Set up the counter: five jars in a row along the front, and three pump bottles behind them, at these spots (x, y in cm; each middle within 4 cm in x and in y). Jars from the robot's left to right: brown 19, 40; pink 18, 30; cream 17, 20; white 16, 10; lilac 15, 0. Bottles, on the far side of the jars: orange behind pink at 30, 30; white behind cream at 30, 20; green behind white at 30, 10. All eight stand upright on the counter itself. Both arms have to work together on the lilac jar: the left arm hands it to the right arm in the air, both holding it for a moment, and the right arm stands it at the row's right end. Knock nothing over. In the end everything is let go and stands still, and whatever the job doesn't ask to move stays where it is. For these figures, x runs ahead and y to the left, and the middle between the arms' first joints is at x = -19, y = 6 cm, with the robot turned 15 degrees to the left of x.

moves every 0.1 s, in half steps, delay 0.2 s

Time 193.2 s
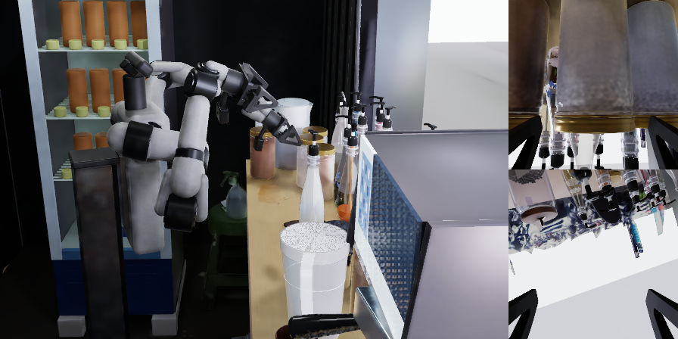C520 R510587628585538536474470592089e457637562 L536651735575564516480499598089e419600759

L528520505
L528502500
L521506506
L511506504e512488492
L503506503e507488494
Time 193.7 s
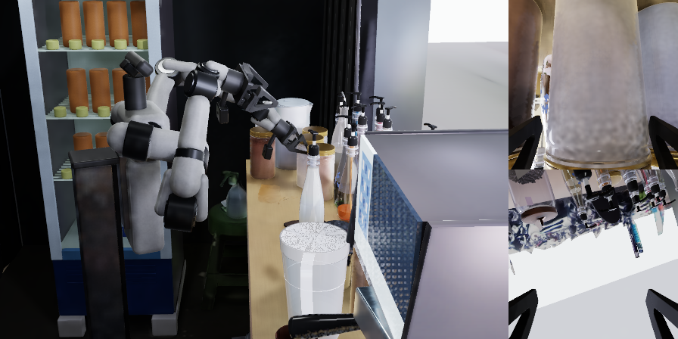C520 R510587628585538536474470592089e457637562 L543658736575565516480499598089e427598756

L499502502500502500471
L501498498498502499471
L501498498498502499474
L503498499498502499474
L502498501498502499474
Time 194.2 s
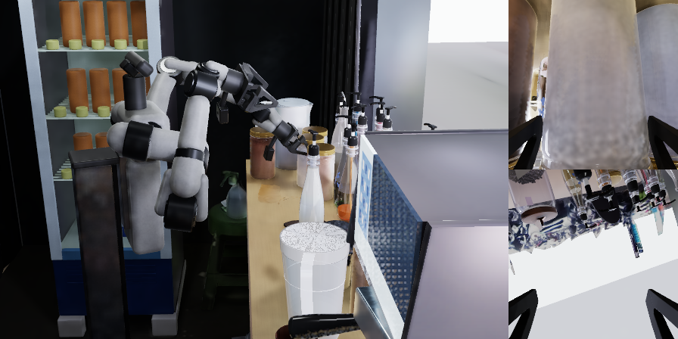C520 R510587628585538536474470592089e457637562 L544660737575565516480499598086e429597755

L500490500
L499482502
L502466501
L504454501
L505460504
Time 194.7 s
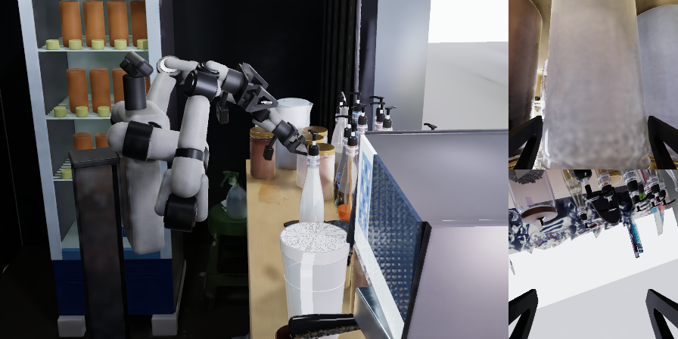C520 R510587628585538536474470592089e457637562 L543659736574566514481500598086e428596755

L507472505
L505484504e500490496
L505488504e501490496
L506486502
L505490498
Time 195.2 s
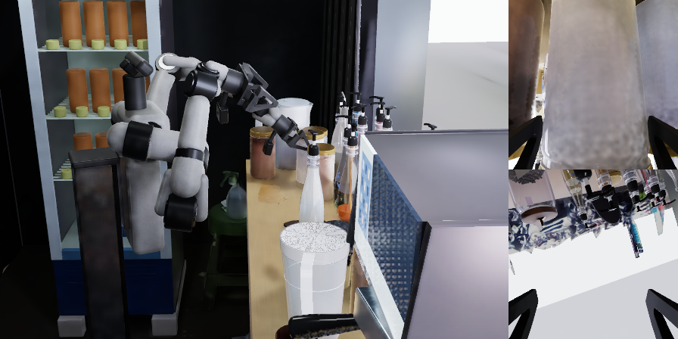C520 R510587628585538536474470592089e457637562 L543655736574566514481500598086e428594754

L503492497
L503494499
L502496501
hold
hold
